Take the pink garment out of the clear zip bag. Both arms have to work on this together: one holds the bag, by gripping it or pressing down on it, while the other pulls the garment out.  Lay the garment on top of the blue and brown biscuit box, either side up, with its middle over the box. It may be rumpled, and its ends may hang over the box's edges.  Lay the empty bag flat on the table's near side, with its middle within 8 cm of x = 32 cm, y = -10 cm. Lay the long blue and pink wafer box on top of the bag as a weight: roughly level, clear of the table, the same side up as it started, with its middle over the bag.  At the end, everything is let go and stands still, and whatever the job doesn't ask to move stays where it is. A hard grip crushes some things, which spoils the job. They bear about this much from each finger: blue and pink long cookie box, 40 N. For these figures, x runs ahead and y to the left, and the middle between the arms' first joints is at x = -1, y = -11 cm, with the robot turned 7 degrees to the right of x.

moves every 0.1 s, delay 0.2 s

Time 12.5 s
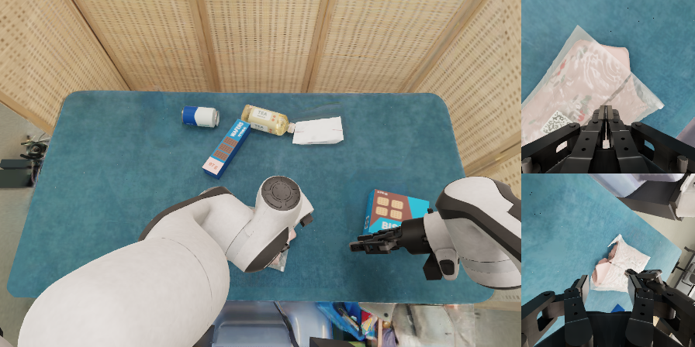C568 R561675270428569498436432464046e571548193 L507697277498600493554495416001e457552219

R495524506491514510494 L444486480494496504499
R492526505491513510494 L445486480494496504499
R490527504491511511500 L447486480494496504499
R486529504491509511500 L447486479494496503499
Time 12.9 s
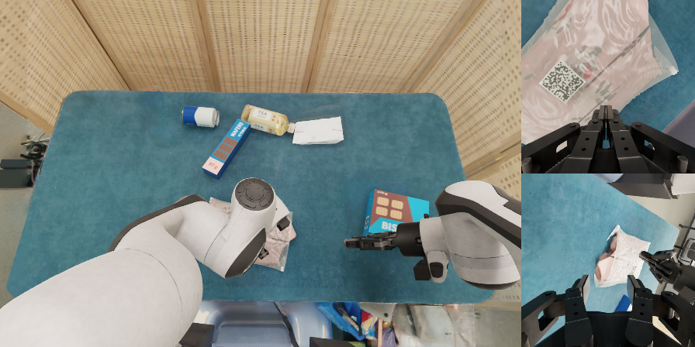C568 R559681272422563505438425478042e572549201 L493698271494599486560492420001e453550215

R483530504491508511500 L447486479494496503499
R482530505492506511500 L450487480494496503499
R485524505494503509500 L461486485496497502499
R486522505495502508500 L466486488496498501499
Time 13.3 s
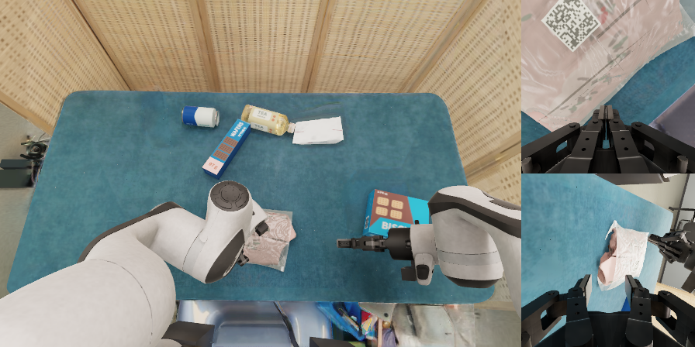C568 R556688272418556508443418492040e574552210 L480699265491597479565489424001e449549211

R487520506496502507500 L470486490497499501499
R487518506497502507500 L472486491497499501499
R488516505498502506500 L474487492497500501499
R490514504498501505500 L476487493498500502499
